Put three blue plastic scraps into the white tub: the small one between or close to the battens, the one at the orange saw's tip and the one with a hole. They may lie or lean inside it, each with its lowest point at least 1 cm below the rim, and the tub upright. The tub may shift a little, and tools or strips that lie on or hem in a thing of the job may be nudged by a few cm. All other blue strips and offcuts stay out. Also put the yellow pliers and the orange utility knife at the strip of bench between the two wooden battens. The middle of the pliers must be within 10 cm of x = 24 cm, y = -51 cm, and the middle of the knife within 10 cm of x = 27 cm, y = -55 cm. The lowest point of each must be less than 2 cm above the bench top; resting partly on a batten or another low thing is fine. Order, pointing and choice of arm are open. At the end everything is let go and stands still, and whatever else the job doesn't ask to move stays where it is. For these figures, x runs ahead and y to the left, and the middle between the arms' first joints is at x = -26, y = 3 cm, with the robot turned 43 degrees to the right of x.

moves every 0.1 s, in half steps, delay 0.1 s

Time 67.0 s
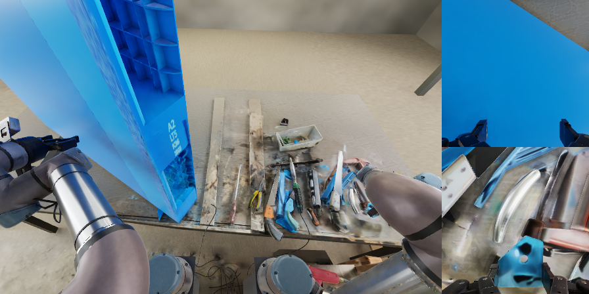C551 R694732343500600500594500533055 L365634367501556583400500502087

R492486747500486500490
R469484788500484500490
R468488738500486500490
R441486782500484500490
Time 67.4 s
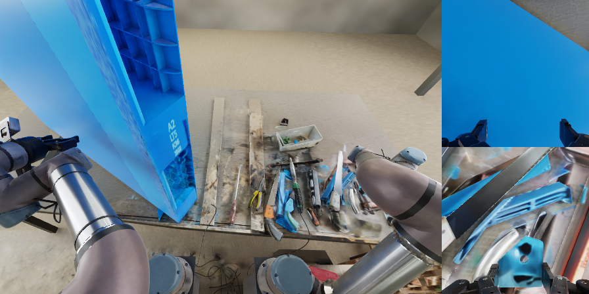C551 R693729373500600500592500539055 L365634367501556583400500502087

R447490709498488501490
R416488750498486501490
R430494689498490501490
R396492734498486501490
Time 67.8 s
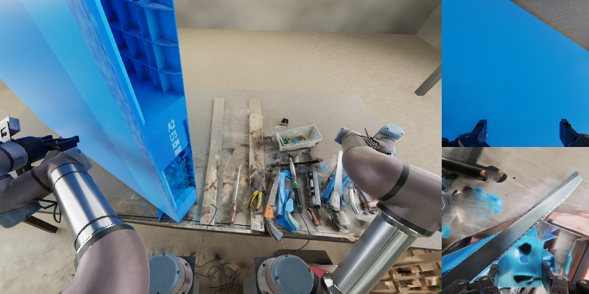C551 R685727402500600500590500544055 L365634367501556583400500502087

R361492761500484500490
R380494713500486500490
R351494728500484500490
R335496718500484500490
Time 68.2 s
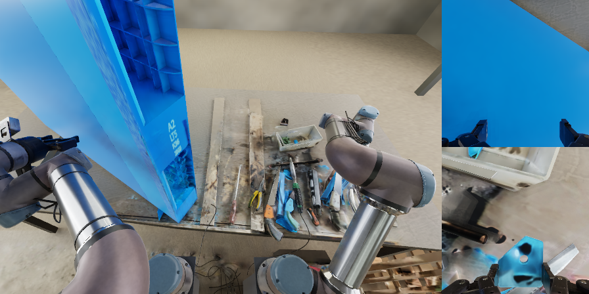C551 R672726429500600500587500549055 L365634367501556583400500502087

R367498667498488501490
R359500658498488501490
R370500632498490501490
R392502605500492500490
